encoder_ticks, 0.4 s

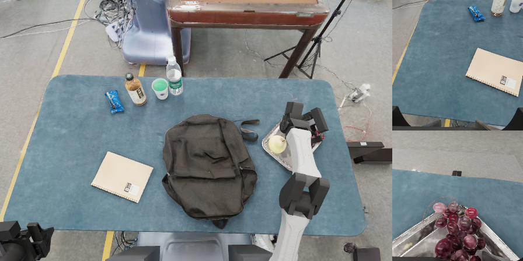R joints -13 152 132 -43 54 57, 532 -493 15, 7 -84 -53, -100 -9 1, 74. L joints 61 63 72 -67 36 49, 174 417 237, 72 9 -69, 6 -100 -7, 50. Camera 206 -7 878, 38 -1 -92, -2 -100 0
1900,3780,3549,1559,2657,2699,74,2747,2768,2869,1284,2452,2603,50

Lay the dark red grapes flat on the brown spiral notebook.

1900,3783,3548,1560,2650,2693,61,2747,2768,2869,1284,2452,2603,50
